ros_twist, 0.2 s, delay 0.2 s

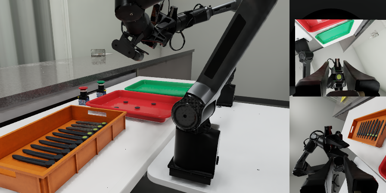R 195 -12 299, 13 97 -20, 35 -23 -91, 20. L 201 60 265, 14 -88 -46, 92 -7 40, 31. Camera -89 745 293, 39 -88 -27, -91 -41 0

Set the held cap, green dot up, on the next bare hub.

right_twist: {linear: {x: 0.000, y: 0.000, z: 0.000}, angular: {x: 0.02, y: 0.00, z: 0.00}}
right_gripper: {position: 0.015}
left_twist: {linear: {x: -0.010, y: -0.024, z: 0.033}, angular: {x: -0.19, y: 0.02, z: 0.00}}
left_gripper: {position: 0.032}
